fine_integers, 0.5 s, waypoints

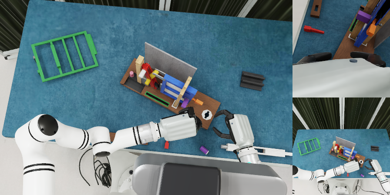R 346 -221 134, 15 80 -59, 97 0 24, 33, tips -9 74 133, -8 129 139, -15 90 84, -33 89 79, -52 94 76. L 347 -119 203, 58 -38 -73, -3 -90 44, 20, tips -7 71 134, -5 115 141, 6 84 87, 23 85 82, 42 91 79. Camera 202 15 1118, 21 2 -98, 10 -99 0
34617,-22148,13372,-16253,-18293,-10708,3264,-906,7435,13285,-808,12925,13894,-1462,8956,8401,-3258,8900,7937,-5168,9425,7646,34691,-11943,20333,25626,1536,8225,2014,-729,7085,13421,-501,11519,14066,553,8376,8659,2335,8513,8187,4183,9114,7892

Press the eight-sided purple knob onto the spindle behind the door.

30856,-23245,11987,-14864,-22610,-8534,4459,-900,7262,13322,-815,13100,13937,-1464,8956,8410,-3255,8901,7926,-5167,9425,7643,34325,-11809,21028,25005,4673,4422,2723,-729,7090,13419,-500,11484,14051,553,8376,8659,2336,8513,8188,4183,9114,7892
